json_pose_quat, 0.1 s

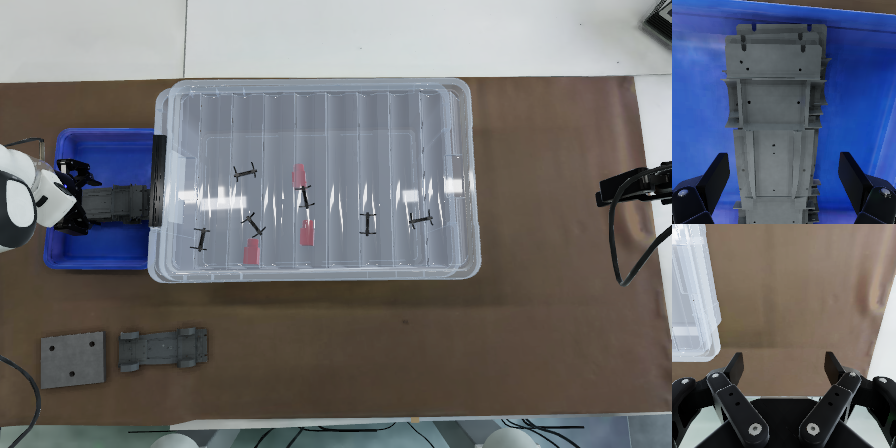R 544 -405 355, -4 -1 -100, 1 -100 1, 87. L 607 534 71, -2 -1 -100, -100 -6 2, 87. Camera 444 8 858, 14 0 -99, -1 -100 0
{"right": {"position": [0.544, -0.405, 0.355], "rotation": [0.004, 1.000, 0.005, -0.018], "gripper": 0.087}, "left": {"position": [0.607, 0.534, 0.071], "rotation": [0.009, 0.727, -0.687, -0.002], "gripper": 0.087}}

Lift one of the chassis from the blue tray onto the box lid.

{"left": {"position": [0.615, 0.537, 0.055], "rotation": [0.002, 0.725, -0.689, 0.000], "gripper": 0.088}}
